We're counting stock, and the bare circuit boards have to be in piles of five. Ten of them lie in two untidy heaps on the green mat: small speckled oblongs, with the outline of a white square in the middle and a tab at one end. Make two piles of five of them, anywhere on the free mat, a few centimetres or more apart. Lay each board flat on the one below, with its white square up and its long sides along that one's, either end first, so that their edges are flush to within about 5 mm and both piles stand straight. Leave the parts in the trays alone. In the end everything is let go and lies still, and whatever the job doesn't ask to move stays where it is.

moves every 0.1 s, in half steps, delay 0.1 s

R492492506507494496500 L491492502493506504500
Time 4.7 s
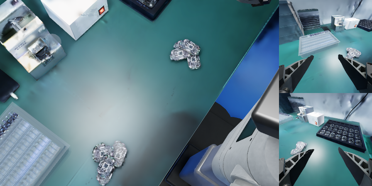C574 R566701391421559519521497598082e633683306 L450701224455559567583501555083e552683191

R482486514513486489500 L480486506484514508500
R469478517520478484500e546466556 L471476512476522513500e462464434
R461476517523472483500e554452566 L467470519472526514500e453450421
R455480510524466477500 L469474526466532515500
R446478510528464476500 L467470535465536518500
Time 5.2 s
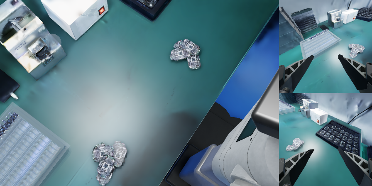C574 R560697396426565516504481598082e639677316 L444696226459567562590518540083e544677181

R436478503533458475500e529440595 L470470550462542522500e417430433
R431480496533454473500e525426604 L473472561460546521500e407416433
R429496477530450470500 L489488571457552517500
R427502470530446470500 L494494579457554519500
R430510459530444470500 L506504586459558517500
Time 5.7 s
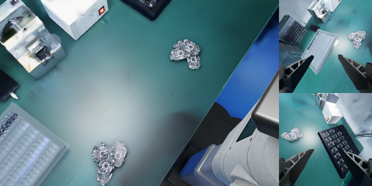C574 R543693395439579509459459582082e643661341 L438691240469580551592539493083e522660168

R432518449530442470500e474408601 L518512589461560516500e386398494
R443532435523440471500e465398595 L533524586462560514500e390386505
R457544428522440468500 L549538579461562509500
R472550426520442470500 L560548568464562506500
R483554422516442469500 L567554557464560506500
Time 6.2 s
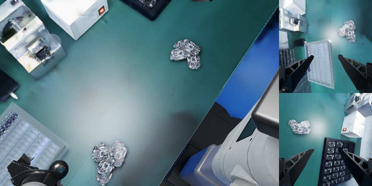C574 R528699380459591502416461537082e633637365 L445697262483592536567537436083e495634171

R501558426514446468500 L575560540465558502500
R517562430512448468500 L582566528465558500500
R528560435507452471500 L583566515468552497500
R532554442506456473500 L585564508470548495500
R532544452506462477500 L574556499477540494500
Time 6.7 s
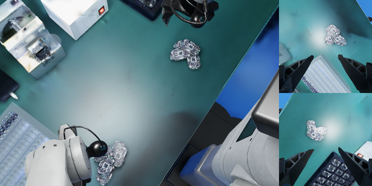C574 R530713363484599498402483491082e609610377 L463711271494599515527516405083e474606194

R533538456505466479500 L567550493479538495500
R530532468504474482500 L554538490482530496500
R527524473501478486500 L545530490486524497500
R516512485500488492500 L526516494492514498500
R505504495 L511506498
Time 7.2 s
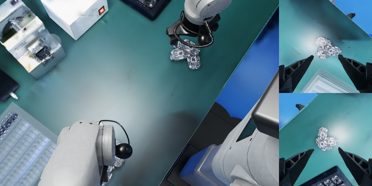C574 R537721355499600500406499467082e595606379 L477721270500600501502501400083e468603210

hold
hold
hold
R502500500501494502466 L497500495499518504465
R503500503501488504466 L496500491501534506465
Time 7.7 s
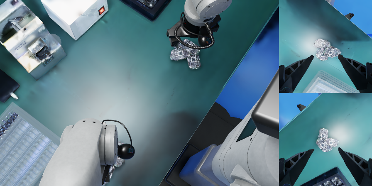C574 R537722355500600500406500465076e595606379 L477722270500600500498500400076e468603211

R506500501501482506480 L497500487500560510479
R507500504502476509500 L497500487501580515500
R510500500501468513500 L497500485504588517500
R510500500499464514500 L499500485507588516500
R510500500496462516500 L499498485511588515500
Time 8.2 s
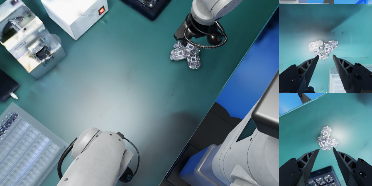C574 R538722356490599500420492441049e605608378 L476722267488599508430497428048e470599209

R510500502498460516500 L499498487514588511500e525496436
R510500502496460516500 L499498485514586510500e528498433
R508500502494460515500e579550478 L497500487515586508500
R505504505495468513500e560542481 L497500485516586504500
R501504504495476511500 L490502481518586504500
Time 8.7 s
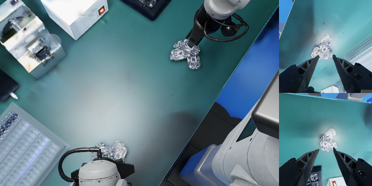C574 R541722356479597492447481418049e620614374 L477722265495596529400496496048e475596200

R501506504496482507500 L486506482511564505500
R501506502497488503500 L491510486506544501500
R502504500 L497506493502522499500
L497504493
hold
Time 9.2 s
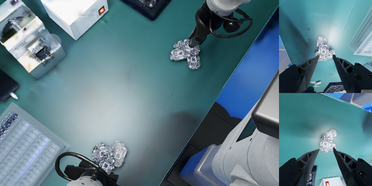C574 R541723357476596487458477412049e623617373 L475723263508593536408493538048e476593201

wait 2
R498516500 L502516500500502500500
R496532499502502500500 L504530501500504500500
R495534495 L506532501
R497530493 L507528504
R501522496 L505522505
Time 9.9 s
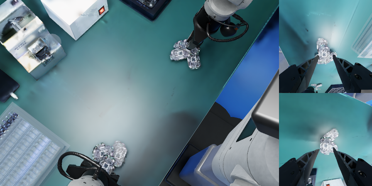C574 R539728356474596488457477412049e622621374 L476728263509593536409493540048e473596203

R501516496 L503516503
R499510498 L501510502
R500506498 L501508502
R500502500499500498478 L500504502502500500478
R498500500500500498478 L500502500502500500478
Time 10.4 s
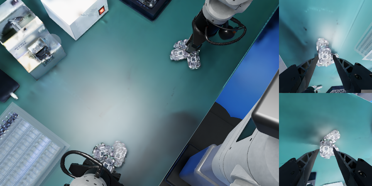C574 R540731356476596487457477412039e617618376 L477731264509593536409493540038e471599204

R498500501500500500488 L498500500500500500488
R500500500500500500491 L498500500500500500491
R500500500500500500491 L498500500500500500491
R500500500500500500491 L498500500500500500491
R500494500 L499490498
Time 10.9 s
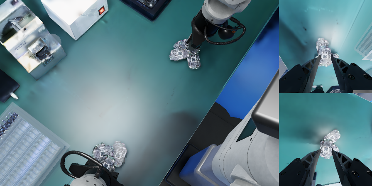C574 R539731356476596487457478412036e616618377 L476731264509593536409493540036e472599204

R500488500 L499478496
R499482498 L498466508496486501490
R495476497500502498490 L497460520493470503490
R483478494503504495490 L499466539491456502490
R472480489504504493490 L501478548487446501490
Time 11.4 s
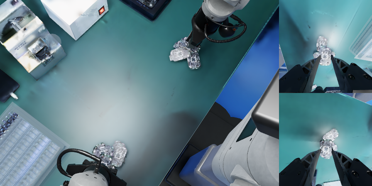C574 R538727356478597489454480413036e613616376 L474725266500595531402493519036e473597204

R462488485505504489490 L508488553484436496490
R457492484508504485490 L514496555481428492490
R450498484510506482490 L514502555480422487490
R444502483511508480490 L509506556479418485490
R443504482508506481490 L508510562481414483490e474526601
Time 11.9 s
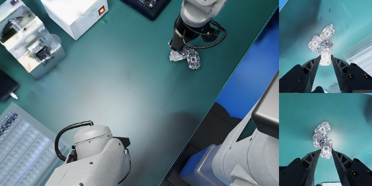C574 R528725352490599495447491416036e591607379 L474723277491599514407497462036e468602213

R444504483508506485490 L507510567484414482490e481528596
R457504490504504491490 L507516557487438485490
R469504493501502494490 L504518544494462490490
R486502497 L503512521497482495490
R494500499 L503504507
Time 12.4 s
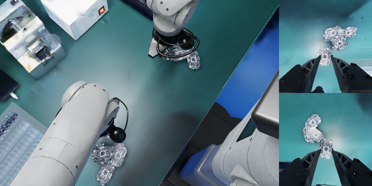C574 R518726349500600500443500418036e570606376 L475726289499600500442500419036e464607231

hold
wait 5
R496504481 L518504510
R491508461 L534508522
R491526444500502500490 L548524530
R490540438 L554538531
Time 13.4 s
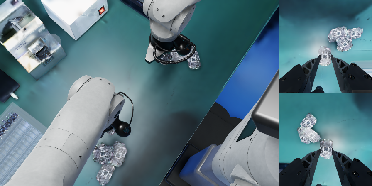C574 R516727345500600500442500419036e566607375 L479727293499600500443500418036e464608236

R497538452 L540538522e510508564
R496532472 L526534512e512496554
R496524489e469498482 L505522505
R497518495e472488481 L501516502
R501510506 L500512500
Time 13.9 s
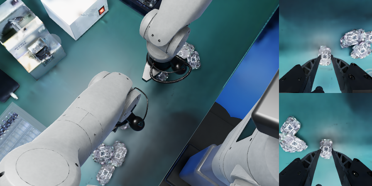C574 R515736335500600499442500419036e556611371 L486735297500600500443500418036e466610248

R501508504 L498510500e511484523
R501504502500502500514 L498506500500500500514e511480523
R502504500500500500513e493492494 L492498500500500502513
R501502502500500500509e493490494 L496498501502500500508
R501500504
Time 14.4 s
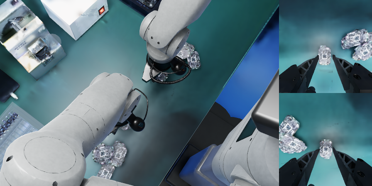C574 R515737336500600499442500419047e554610370 L487736297501600500443500418047e467609251

hold
hold
R501488502 L499488498500498500500
R503476503500496500500 L497476495498496500500
R514468511499478494500 L486466480494478499500
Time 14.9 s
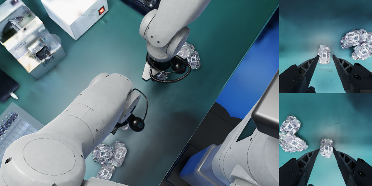C574 R515735336500600500442500419048e554608370 L486735297500600500443500418047e467608250

R522466520496462489500 L479460466493464496500e500466467
R528470531497448485500 L472464452489446493500e497472452
R532476536500438482500e500472490 L464468444486434490500
R539480544503428478500 L460474435485422486500
R544480549506420477500 L453476429487414485500
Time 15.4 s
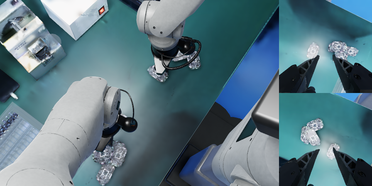C574 R522728342514599501485503401048e556602369 L481727285510599491484492402047e466603239

R539490542507440481500 L459486437493434486500
R534500531505460487500 L467496449496456491500
R523504514504478493500 L484500474497478495500
R512502501e492490490 L494500492500492500500
R505500497e492488490 Le500506492
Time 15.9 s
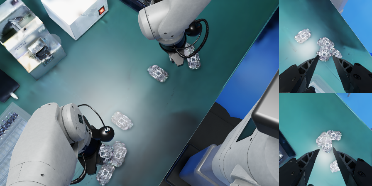C574 R530727351523596514526508404048e556601368 L474724273522597492526486404047e465604224

hold
hold
hold
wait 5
R502516499502500499500 L499516498
R506530499505502497500 L499530496
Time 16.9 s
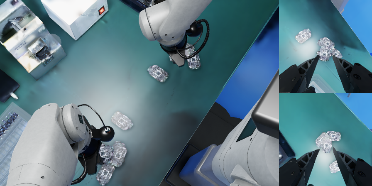C574 R530727350523596515527508404048e554600367 L474725273522597492526487404047e465605223

R508534502 L501534496
R505530505e470504480 L503532497
R503522505e473494477 L500524498
R502512511 L500518498
R500508508 L498512500
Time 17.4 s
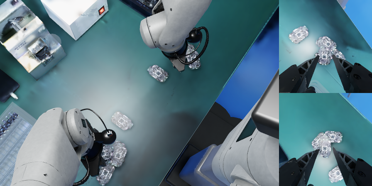C574 R532734350525596516526509404048e548602364 L475731272522597492526487404047e464608225

R501508504 L498508500e502494519
R500504502502500500478e488494489 L498504500500500500479e502490517
R498502501502500500479e489492487 L496500501500500500479
R497500503500498500489 L496500501500500500489
R500500502500500500491 L496500501500500502491
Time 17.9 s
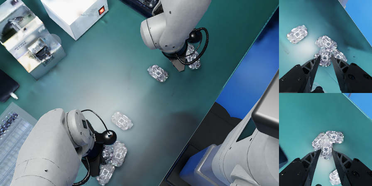C574 R532735351525596516526510404036e547602362 L475733272523597492526486404036e464608227

R499500504502500500491 L498500500500500502491
R498500501500500500491 L500500500500500500491
R496488499500502502490 L500488502500502500490
R494478499500504502490 L497476503500504500490
R491472496496522507490 L496470516503522505490
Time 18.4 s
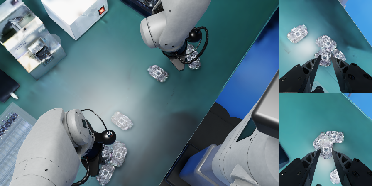C574 R532733351524596516525510404036e548601362 L474731272522597492525486404036e464607228

R485472492493538513490 L496470524506540510490
R476476496494552517490 L500476535509556514490
R472480497493560519490 L502484544511564515490
R463484500496570524490 L508490551513574513490
R459488499500576527490 L507494555517580514490
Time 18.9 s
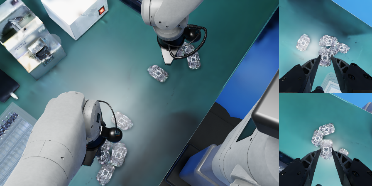C574 R525728349514599502480505402036e556596366 L474726280508599492482494402036e466601233

R466492498501560521490 L509498549514564510490e501500521
R470496497501542515490 L508500543509546504490e499508514
R482498496500520508490e512510511 L507502524506522501490
R497500495e508508508 L502500509
R501500494
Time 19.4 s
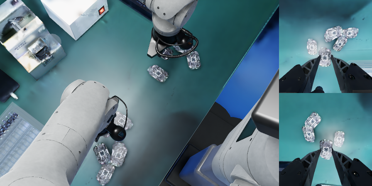C574 R518726350500600500443500418036e561596369 L475726290501600500443500418036e467601239

hold
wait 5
R496502481 L516502510
R491504461 L534504520
R489518444 L554520525
R490530438 L559532528498500500490
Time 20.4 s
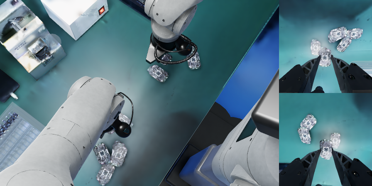C574 R516727344499600500442500418036e559597368 L479727293500600501444501417036e467601241

R495532453 L547534517
R497528470 L528530511
R496522489 L509524504
R499518496 L505518503e509500525
R498512500 L500514500e511492523
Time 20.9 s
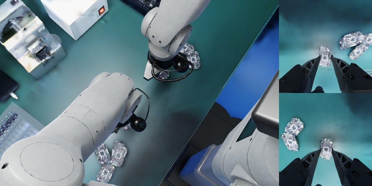C574 R515733336500600500443500418036e551603366 L487733297501600500443501418036e467607250

R498508500 L496508499
R498504501500502500514 L494504501500498502514
R498502501500502500513 L496502499500498500513
R498502501500500500508 L499500498500498500508
hold
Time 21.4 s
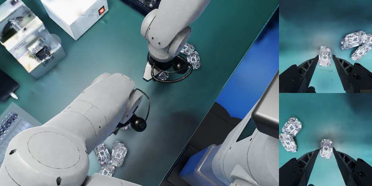C574 R515735336500600500442500418047e551604366 L487735297500600500443500417047e468606252

hold
hold
R501490502 L499490498
R503478505 L499478498500502500500
R516470518499498498500 L487470485501510494500
R528470529495496495500 L478466472502516490500e500462457
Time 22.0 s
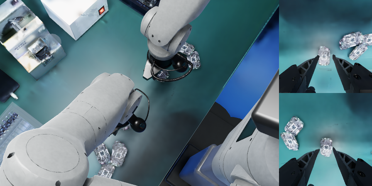C574 R516731337501600499443499418048e554601367 L487731295503600500441502420047e468603248

R540474548494494492500 L460470453503526486500e496468437
R550480559492490490500 L452474441505536481500
R561486572488488489500 L441480427502540476500
R565490581489488487500e575504532 L434484421500544473500
R552500568494494490500 L447496438500530482500
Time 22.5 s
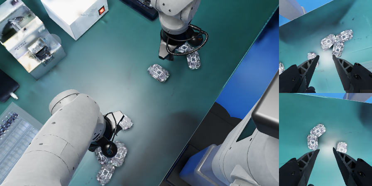C574 R530726352512599491453497412048e566597372 L477725278524597496417518446047e467600234

R535506543495498495500 L463506456500514490500
R518504521 L487506478499506496500
R504502509 L493504494
hold
hold
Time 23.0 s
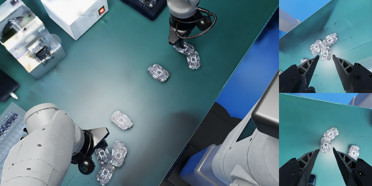C574 R534727358514598489454496411048e572599375 L472726273527596494415521451047e465603227

hold
R502516499 L500516502
R504530499502502499500 L502532500500498502500
R505532497 L507536497
R503528497 L509532496e499506529
R503522497 L507524497e501500531
R503516497 L505516495
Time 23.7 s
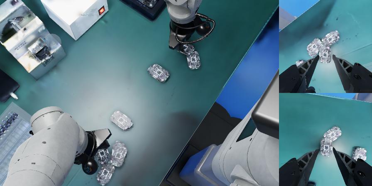C574 R536734357514598489453497412048e570603375 L473733273526596495416521450047e464606230

R500508498 L502510499
R498506500 L502508499
R496504499500498502479 L502504500500500500479e503494515
R498500500500498500479 L500502500500500500479e503492513
R498498500500500500489 L498498500500500500489
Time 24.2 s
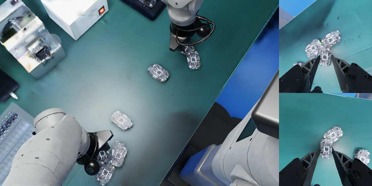C574 R536736357514598489454497411037e569605375 L474735273527596495416521450037e465606233

R498500500500500500491 L498498500500500500491
R498500500500500500491 L498498501500500500491
R500500500500500500491 L500500502500500500491
R498488500 L498488501
R496476501502502500490 L497476503502498500490
R481466493505504505490 L499466520502484509490
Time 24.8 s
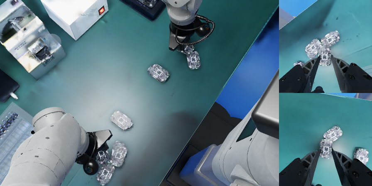C574 R535734357514598490453498412036e569604375 L473734273526596495416520450036e465604234

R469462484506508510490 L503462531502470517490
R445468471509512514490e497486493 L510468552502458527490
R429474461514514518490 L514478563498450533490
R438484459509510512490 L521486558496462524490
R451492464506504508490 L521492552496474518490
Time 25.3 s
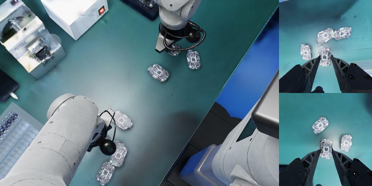C574 R523727352502600498444500417036e568599373 L473727285506600502436505423036e468596238

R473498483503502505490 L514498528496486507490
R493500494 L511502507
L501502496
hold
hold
